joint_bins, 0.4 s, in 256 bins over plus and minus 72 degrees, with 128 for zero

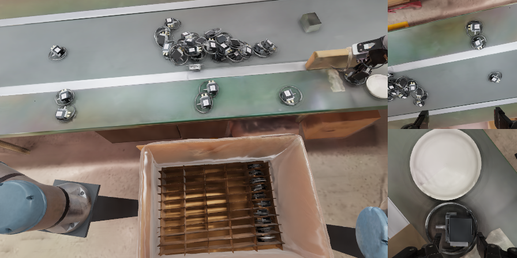R joints 78 -60 108 -141 -87 -72, 611 -476 35, 8 5 -100, -87 49 -4, 52. L joints 73 -126 111 -103 -81 -14, 377 567 477, 50 0 -87, 0 100 0, 88. Camera 50 52 737, 35 10 -93, 12 -99 -6

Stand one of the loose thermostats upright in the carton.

128 128 128 128 128 128 152 128 128 128 128 128 128 255
